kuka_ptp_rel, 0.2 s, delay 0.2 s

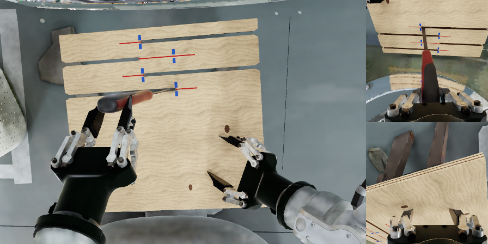R joints -150 -36 64 104 -118 -8 4, 371 -121 222, 23 63 -74, -94 33 -1, 65. L joints -39 -67 87 -118 39 24 70, 484 -9 426, 65 -9 -76, -2 99 -13, 31. Camera 529 -159 954, -13 13 -98, -4 -99 -12

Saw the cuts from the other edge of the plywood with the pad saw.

R: PTP_REL {A1 -0.03, A2 -0.04, A3 0.02, A4 0.05, A5 0.01, A6 0.04, A7 -0.08}
R: GRIP(64.3)
L: PTP_REL {A1 2.92, A2 -1.67, A3 1.88, A4 2.29, A5 2.12, A6 1.84, A7 -1.30}
L: GRIP(0.0)
